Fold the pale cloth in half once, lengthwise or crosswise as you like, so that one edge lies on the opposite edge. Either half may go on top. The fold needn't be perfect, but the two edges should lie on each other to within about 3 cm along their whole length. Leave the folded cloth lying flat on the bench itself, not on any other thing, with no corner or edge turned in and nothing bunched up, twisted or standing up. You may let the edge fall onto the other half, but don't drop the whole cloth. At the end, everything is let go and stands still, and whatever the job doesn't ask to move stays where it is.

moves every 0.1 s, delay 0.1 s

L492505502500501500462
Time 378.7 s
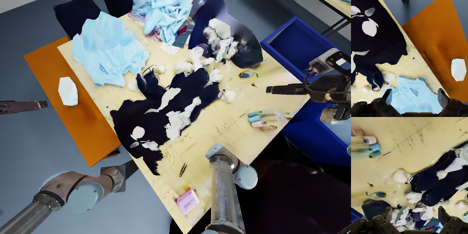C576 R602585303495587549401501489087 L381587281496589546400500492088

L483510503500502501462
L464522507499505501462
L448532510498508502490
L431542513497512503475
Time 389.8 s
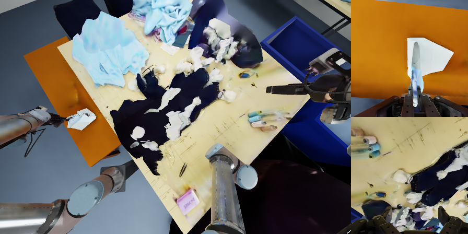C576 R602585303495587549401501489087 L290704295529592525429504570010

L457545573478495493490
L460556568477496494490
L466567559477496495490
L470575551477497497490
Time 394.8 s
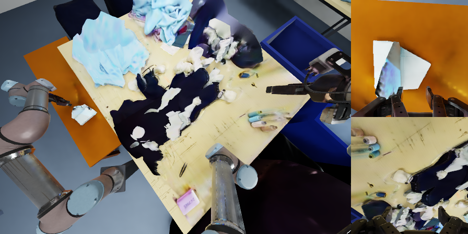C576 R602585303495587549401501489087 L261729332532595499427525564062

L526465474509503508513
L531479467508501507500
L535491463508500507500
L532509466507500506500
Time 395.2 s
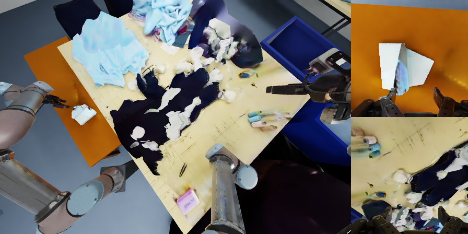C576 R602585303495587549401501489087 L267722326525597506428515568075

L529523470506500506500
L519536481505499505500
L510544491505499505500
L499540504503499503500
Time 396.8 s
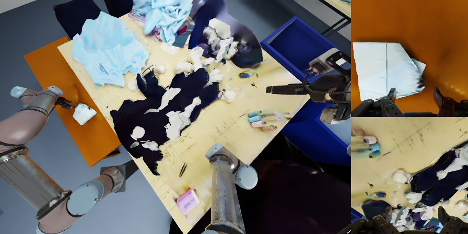C576 R602585303495587549401501489087 L260740334523597508428512569075

L497501504
L499501502
hold
hold
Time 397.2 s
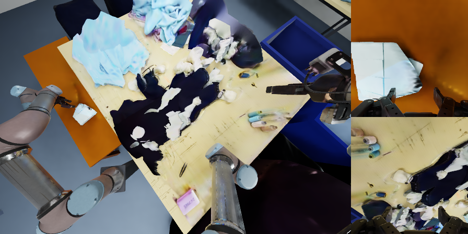C576 R602585303495587549401501489087 L260740335524597508429512569075

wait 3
L500491500
L500483501
L500465500
L500447500
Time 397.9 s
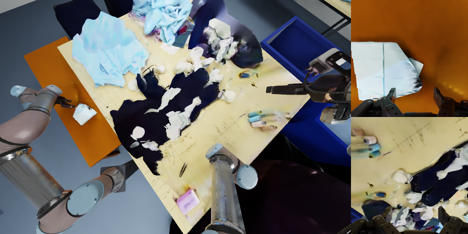C576 R602585303495587549401501489087 L260738335524597507429513569075

L504433496
L507424492
L511422487
L515423484
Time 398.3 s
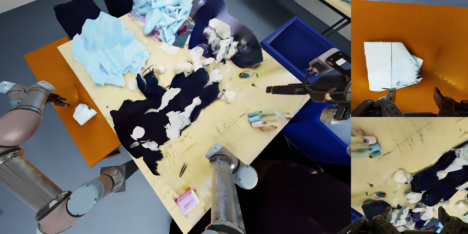C576 R602585303495587549401501489087 L260723334524597507429513569075

L514436484
L513447486
L510464490
L507477494
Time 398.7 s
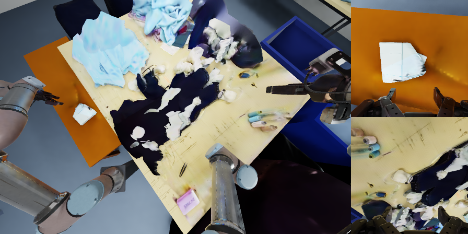C576 R602585303495587549401501489087 L264708330524597508429513569075

L504487497
L502493499
L502496500
L501497501
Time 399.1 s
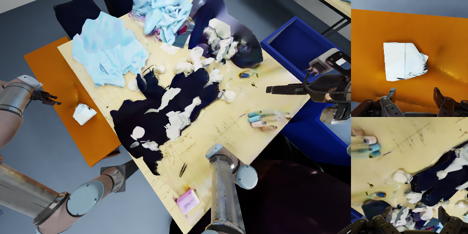C576 R602585303495587549401501489087 L264705329524597508429512569075

L501498501
hold
hold
hold
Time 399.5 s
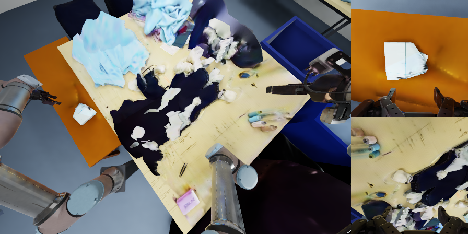C576 R602585303495587549401501489087 L265705329524597508429512569075

hold
hold
hold
hold
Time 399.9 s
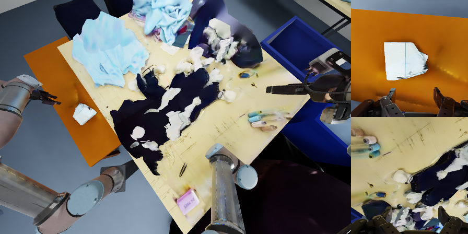C576 R602585303495587549401501489087 L265705329524597508429512569075

hold
hold
hold
hold
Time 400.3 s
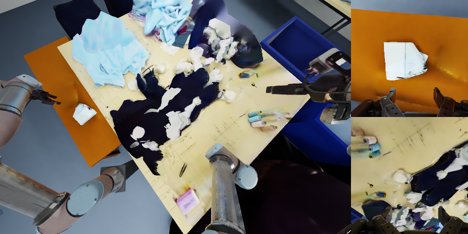C576 R602585303495587549401501489087 L265705330524597508429512569075

hold
hold
hold
hold
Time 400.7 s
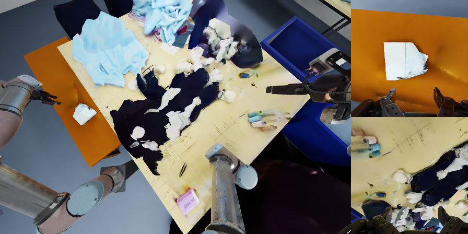C576 R602585303495587549401501489087 L265705329524597508429512569075

done
